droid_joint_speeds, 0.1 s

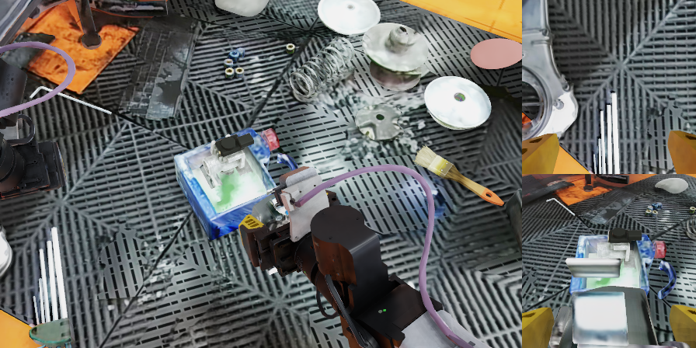R joints 34 82 46 11 7 4, 370 -85 185, 82 40 -41, 44 -90 -1, 76. L joints -9 104 99 -64 -10 -22, 419 269 192, 38 11 -92, 26 -97 -1, 73. Camera 5 -12 854, 54 -7 -84, -4 -100 5

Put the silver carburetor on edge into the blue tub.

[-0.05, 0.44, -0.02, 0.99, -0.04, -0.08, 0.61, 0.00, 0.00, 0.00, 0.00, 0.00, 0.00, 0.23]
